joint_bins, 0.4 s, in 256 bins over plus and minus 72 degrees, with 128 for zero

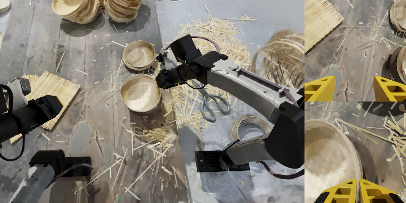R joints 31 91 65 -36 -20 14, 296 -64 125, 20 52 -83, 43 -81 -41, 1. L joints -1 35 52 -69 10 -29, 169 281 215, 61 -17 -77, 27 -87 41, 42. Camera -17 -3 698, 37 -5 -93, -4 -100 3

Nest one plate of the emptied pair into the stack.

128 124 143 113 128 128 0 128 128 128 128 128 128 114
